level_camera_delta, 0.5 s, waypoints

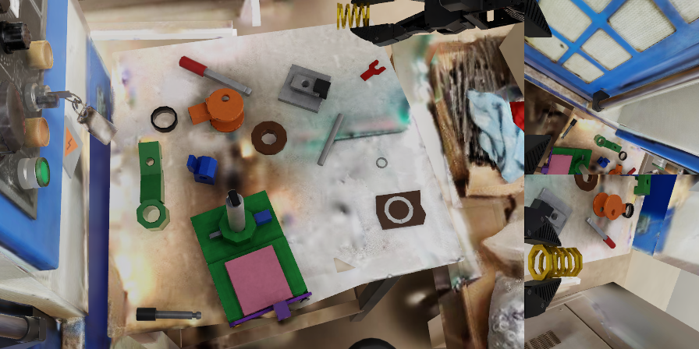R 159 876 620, -81 54 23, 2 -36 93, 40. L -209 511 -73, -32 84 44, 81 0 59, 108. Camera 1039, 0 93 37, 100 0 0

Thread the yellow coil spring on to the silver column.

R490450450528470488460
